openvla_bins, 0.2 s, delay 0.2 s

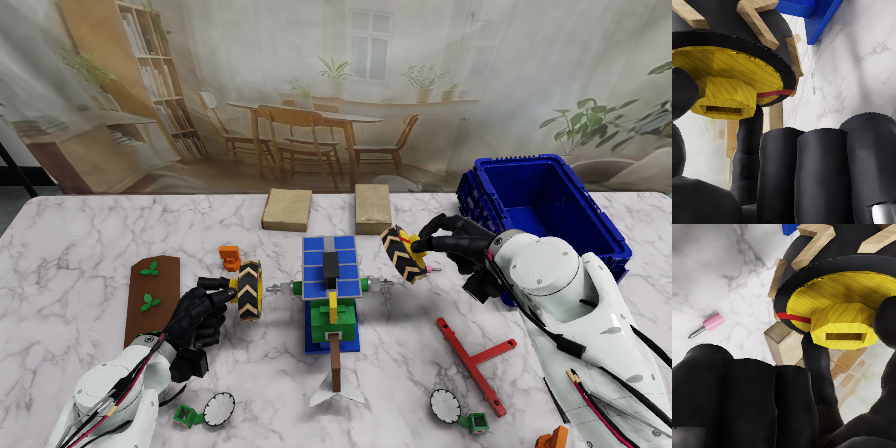R 147 39 716, -95 7 29, -27 18 -94, 40, tips -26 -128 201, -7 -172 193, -30 -137 94, -13 -136 82, 2 -128 80. L -175 121 717, 87 -50 5, -9 -6 99, 39, tips -41 140 189, -26 179 184, -29 139 86, -18 136 76, 1 130 70. Camera 715, 0 -68 -73

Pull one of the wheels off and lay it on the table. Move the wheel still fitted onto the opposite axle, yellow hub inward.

122 123 135 142 143 107 81 128 128 128 128 128 128 128 128 128 128 128 128 128 128 128 128 128 128 128 128 128 74 128 128 128 128 128 128 128 128 128 128 128 128 128 128 128
